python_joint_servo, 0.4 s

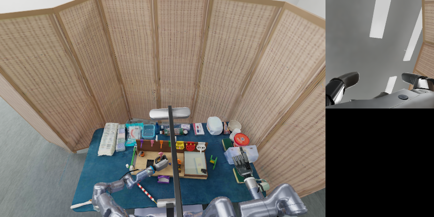R joints 7 -47 -3 -106 -87 86 150, 320 -452 397, 54 2 84, 82 -23 -52, 68, tips -16 86 133, -23 146 135, -28 81 85, -45 82 78, -63 85 73. L joints -39 -99 -28 -74 125 30 85, 457 33 109, 87 8 -48, 2 -99 -11, 12, tips -6 95 114, 14 113 143, 16 84 79, 34 90 74, 51 88 66. Camera -105 22 1252, 69 -2 -73, -5 -100 -2
right.servo_j([0.114, -0.812, -0.055, -1.856, -1.526, 1.494, 2.625])
right.gripper.move(0.068)
right.move_thumb(-0.016, 0.086, 0.133)
right.move_index(-0.023, 0.146, 0.135)
right.move_middle(-0.028, 0.081, 0.085)
right.move_ring(-0.045, 0.082, 0.078)
right.move_little(-0.063, 0.085, 0.073)
left.servo_j([-0.681, -1.731, -0.496, -1.299, 2.182, 0.528, 1.490])
left.gripper.move(0.012)
left.move_thumb(-0.006, 0.095, 0.114)
left.move_index(0.014, 0.113, 0.143)
left.move_middle(0.016, 0.084, 0.079)
left.move_ring(0.034, 0.090, 0.074)
left.move_little(0.051, 0.088, 0.066)

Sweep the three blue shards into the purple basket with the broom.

right.gripper.move(0.073)
right.move_thumb(-0.015, 0.086, 0.132)
right.move_index(-0.023, 0.145, 0.135)
left.servo_j([-0.660, -1.767, -0.514, -1.287, 2.174, 0.525, 1.531])
left.gripper.move(0.000)
